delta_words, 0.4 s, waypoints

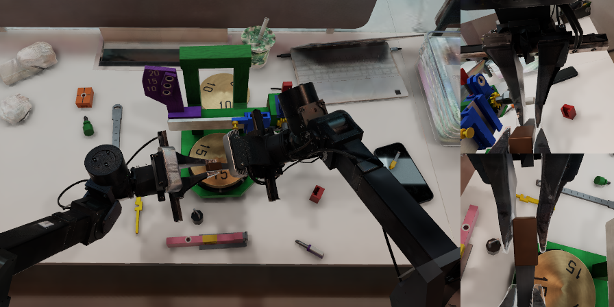R 12 664 336, -75 66 4, -18 -26 95, 10. L -33 649 323, 97 4 24, 22 31 -93, 14. Camera 862, 1 88 48, 100 -1 0

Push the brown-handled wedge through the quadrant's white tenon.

R up 1 tipaway 0 open 10 L down 1 close 14
